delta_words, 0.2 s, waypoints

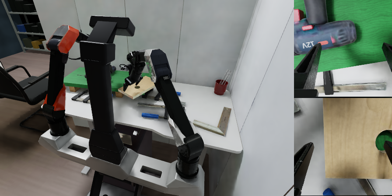R -103 490 869, -34 89 31, 66 -1 75, 95. L -280 447 1015, 17 88 45, 92 2 -39, 83. Camera 610, 0 55 84, 100 1 0

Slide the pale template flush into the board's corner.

R right 21 up 11 near 7 tipaway 3 cw 4 tipleft 1 open 1 L right 35 up 3 near 20 tipaway 1 cw 4 tipright 1 close 1
